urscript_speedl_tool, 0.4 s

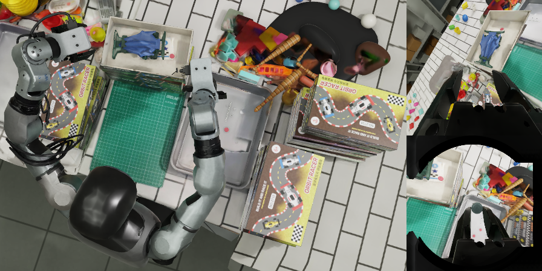R 13 1053 288, 7 80 60, 99 -11 3, 20. L -278 980 373, 52 72 46, 27 37 -89, 54. Camera 1256, 0 99 14, 100 0 0

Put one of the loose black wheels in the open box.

speedl(in_tool([0.064, -0.130, 0.023, 0.04, 0.28, 0.28]), a=5) # right
rq_move(228) # right
speedl(in_tool([0.000, 0.000, 0.000, 0.00, 0.00, 0.00]), a=5) # left
rq_move(85) # left
